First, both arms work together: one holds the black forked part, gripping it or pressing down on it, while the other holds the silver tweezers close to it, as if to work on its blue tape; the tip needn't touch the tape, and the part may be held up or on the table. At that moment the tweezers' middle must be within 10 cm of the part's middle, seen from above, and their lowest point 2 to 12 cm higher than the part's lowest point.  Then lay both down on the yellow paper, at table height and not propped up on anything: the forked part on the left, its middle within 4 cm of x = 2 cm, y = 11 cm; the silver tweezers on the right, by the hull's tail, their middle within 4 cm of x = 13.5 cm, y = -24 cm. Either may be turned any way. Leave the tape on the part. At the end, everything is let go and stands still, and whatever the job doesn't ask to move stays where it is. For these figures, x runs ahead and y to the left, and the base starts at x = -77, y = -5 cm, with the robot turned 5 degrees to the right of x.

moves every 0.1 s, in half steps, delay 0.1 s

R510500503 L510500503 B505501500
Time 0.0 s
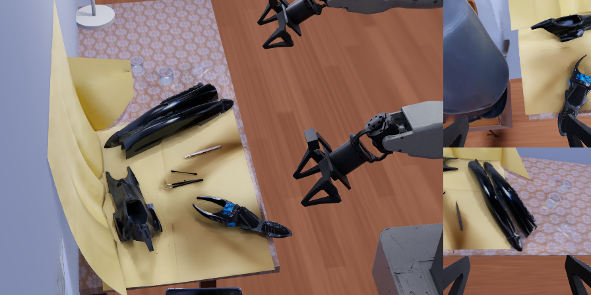C542 R525781673422562503490483598089e675749678 L537784531423562486492513599089e688750550 E500555

R521504508 L518498504 B510501500
R529506509 L528502505 B515502500
R533512511 L527502507 B518502500
R531512513 L525498507 B519503500
R531510511 L526498505 B519503500
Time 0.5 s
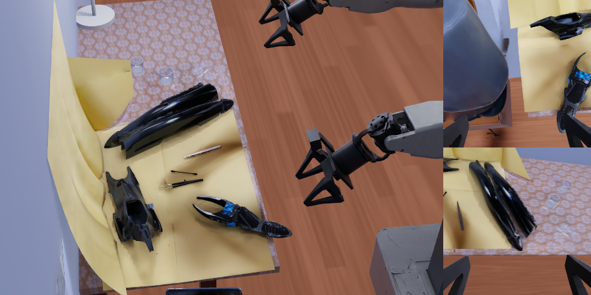C542 R526780673421562503490483598089e676749678 L538784531423562486493513599089e689750550 E500555

R531508511 L528498505 B519503500
R531508511 L528500503 B519503500
R531508513 L528500505 B519503500
R531508513 L528500505 B519503500
R531510511 L528500505 B519503500
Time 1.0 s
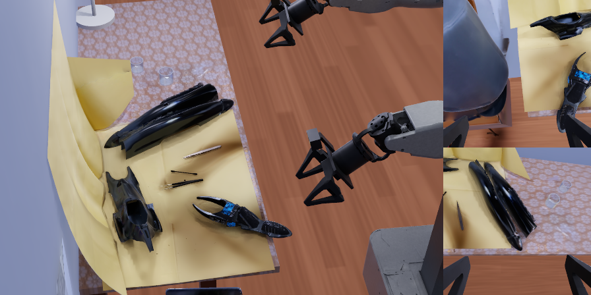C542 R526780673421562503490483598089e676749678 L539784531423562486493513599089e689749550 E500555

R531510511 L528500503 B519503500
R531508511 L526498503 B519503500
R531508511 L526498505 B519503500
R529508509 L526498505 B519503500
R531510509 L526498505 B519503500
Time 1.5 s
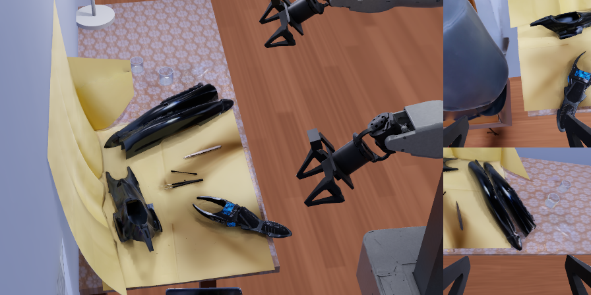C542 R526780673421562503490483598089e676748678 L539785531423563486493513599089e689748550 E500555

R531508511 L526498503 B519503500
R531508511 L526498503 B519503500
R531508511 L526498503 B519503500
R531508509 L528498505 B520503500
R531508509 L528498505 B520502500
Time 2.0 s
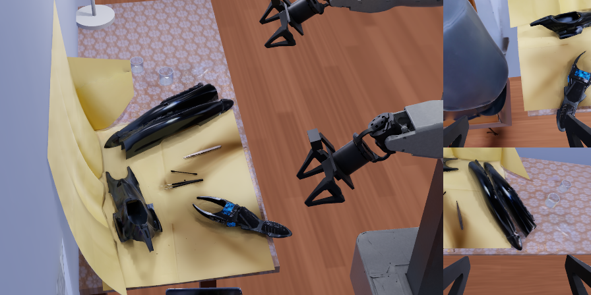C542 R526780673421562503490483598089e677747677 L539785531423563486493513599089e689747549 E500555

R531508511 L526498505 B520502500
R531508511 L526498505 B519503500
R531508511 L526498505 B519503500
R531510509 L526498505 B519503500
R531508509 L528500503 B519503500
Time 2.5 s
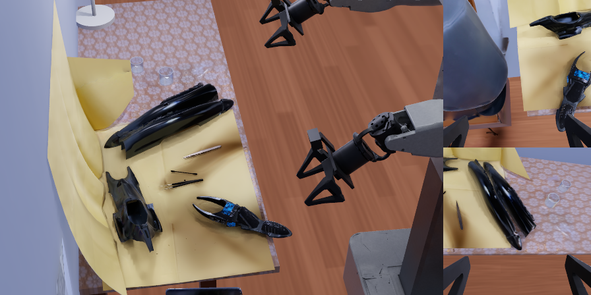C542 R526780673421562503490483598089e677745677 L539785531423563486493513599089e689746549 E500555

R531508511 L526498505 B519503500
R531508511 L526498503 B519503500
R531508509 L526498503 B519503500
R531508509 L528498505 B519503500
R531508509 L528498505 B519503500
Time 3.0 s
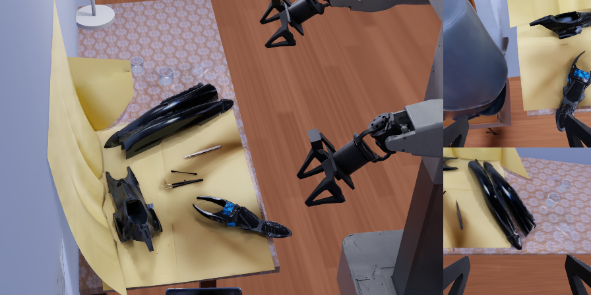C542 R526780673421562503490483598089e677743676 L539785531423563486492513599089e689744549 E500555

R531508511 L526498505 B519503500
R531508509 L526496505 B519503500
R531508509 L526496505 B519503500
R531508509 L526498505 B519503500
R531508511 L526500505 B519503500
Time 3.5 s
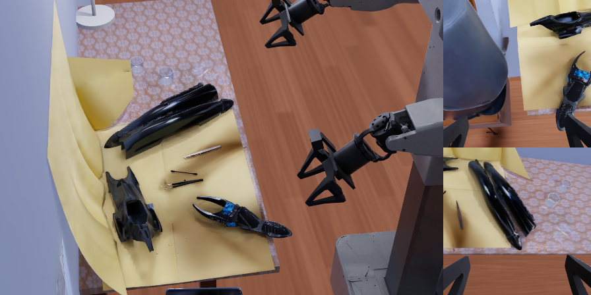C542 R526780673421562503490483598089e677741676 L539785531423563486492513599089e690742549 E500555

R531508509 L526498505 B519503500
R531506509 L528498505 B519503500
R531506509 L528498505 B520503500
R531508509 L528498505 B520503500
R531508509 L526498505 B520503500
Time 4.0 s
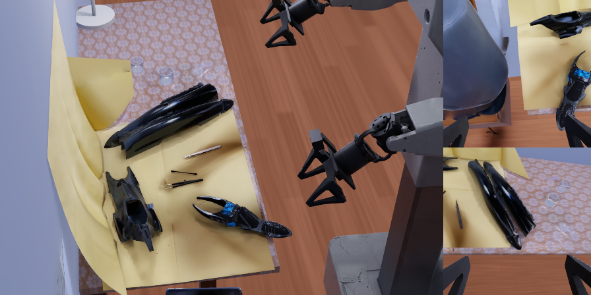C542 R526780674421562503490483598089e677738675 L540785531423563486492513599089e690739548 E500555

R531508509 L526496505 B519503500
R531506509 L526496505 B519503500
R533508509 L526498505 B519503500
R533508509 L525498507 B519503500
R533508509 L525498507 B519503500
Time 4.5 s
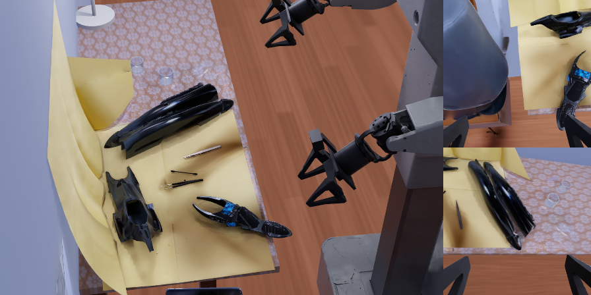C542 R526780674421562503490482598089e676735675 L540785531423563486492513599089e689736548 E500555

R531508509 L525496507 B519503500
R531506509 L526498505 B519503500
R531508509 L526498505 B519502500
R531506507 L525498507 B519502500
R531508507 L527498507 B519503500
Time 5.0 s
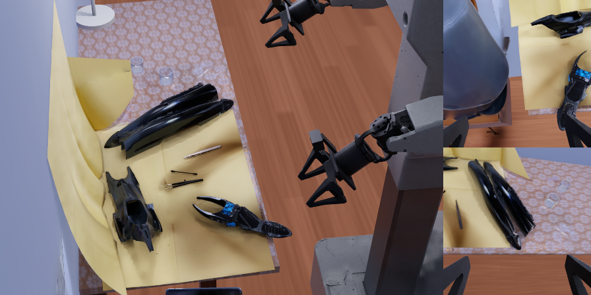C542 R527781674421562503490482598089e676731674 L540785531423563486492513599089e689732547 E500555

R533506509 L527496507 B520503500
R533508509 L525496507 B520503500
R533508509 L525498507 B520503500
R531508509 L525498507 B519503500
R531506509 L525498507 B519503500
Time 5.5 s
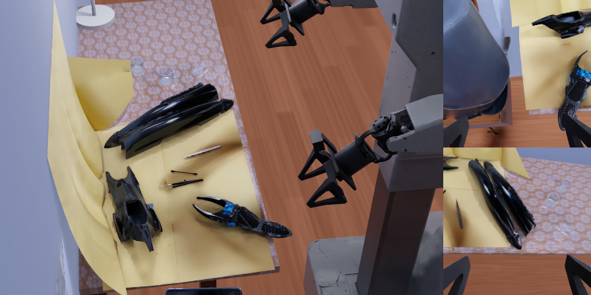C542 R526781674421562503490483598089e676727673 L540785530423563485492513599089e688728547 E500555

R531506509 L525498507 B519503500
R523508506 L516496506 B514502500
R514508505 L508496505 B509502500
R506506505 L500496504 B505501500
R506504505 L500496502
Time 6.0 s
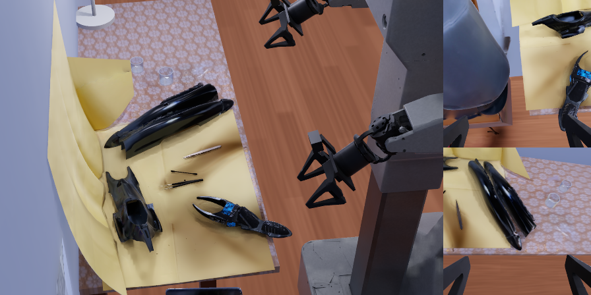C542 R526781673421562503490483598089e674725672 L539785530424563485492513599089e687726547 E500555

R506504505 L500496502
R506504503 L500496502
R504504500
hold
hold
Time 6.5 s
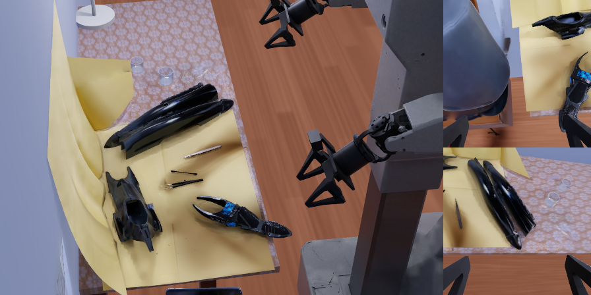C542 R526781674422562503490483598089e673726672 L539784530423562485492513599089e687726546 E500555

hold
R491512491500498496500 L497506506500502498500
R480522480499496492500 L495512510500504498500
R458540460499490488489 L490524517502508496500
R439548444499488486489 L488532519501510494500
R426558436502486480484 L483540524501514490500
R418562433500484480490 L481546530501516488500
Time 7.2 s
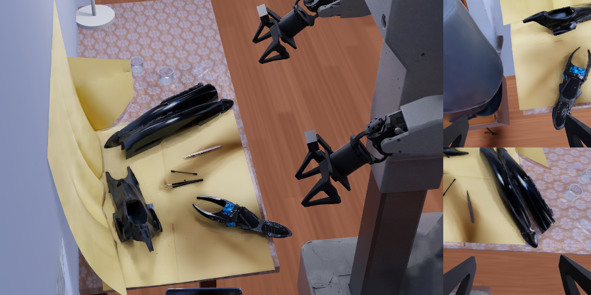C542 R519793663431572497482487597073e662733672 L538789536425566492499512599089e684728544 E500555

R415566429500482478485 L479554532501518488492
R411570431502482476490e369556501 L476558536503518488492
R409572426500482476485e362552494 L476560536503518488493
R406578420500482476490e352548489 L474560536501520488500
R404584418501482474485e343542486 L474560536501520486495
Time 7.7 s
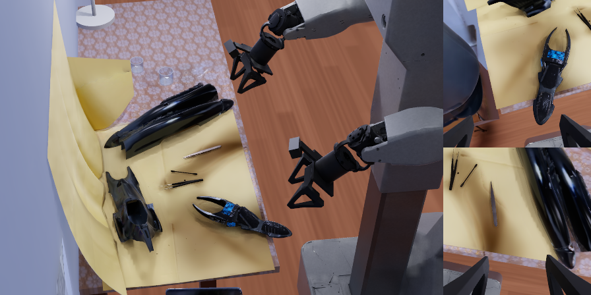C542 R506807648445582488468493595050e640743672 L534802545431572505515508599079e676733538 E500555

R400590418501482472491e333536481 L474560534501520486500
R411594431502484476491e348526477 L473558529501518488495
R421596444502486480500e364520472 L475560532501518488500
R445582466503492488500e402512476 L475558526501516490500
R465560488503496494500e442506482 L477554524501514490500
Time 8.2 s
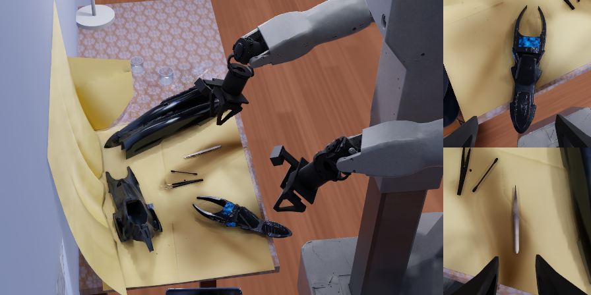C542 R491828634462591483457499590034e616748669 L529818557442580519534502594072e664739532 E500555

R482528496 L480546514499510494500
R496514500 L485540511500508496500
R496512500 L492530503
R496512502 L494524499
R494506501 L494512497
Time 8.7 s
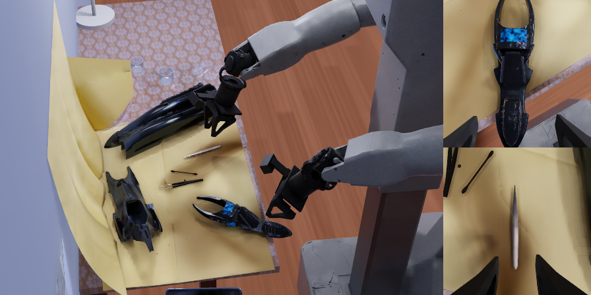C542 R491833633463591483457500590034e610749667 L527827560447582523539500592072e656742530 E500555

R492498501 L496506500
R492496499
R492496499
R494496499
R494496501
R494498501
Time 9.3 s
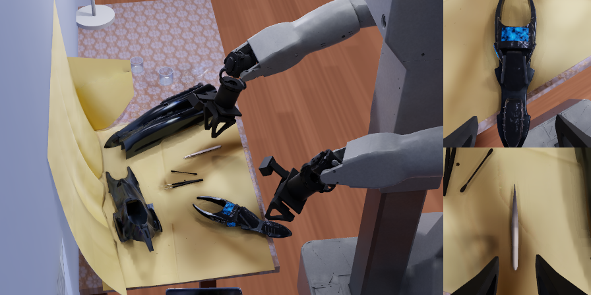C542 R490834633463591483457499590034e609749667 L527828560447582522539500592072e656743530 E500555

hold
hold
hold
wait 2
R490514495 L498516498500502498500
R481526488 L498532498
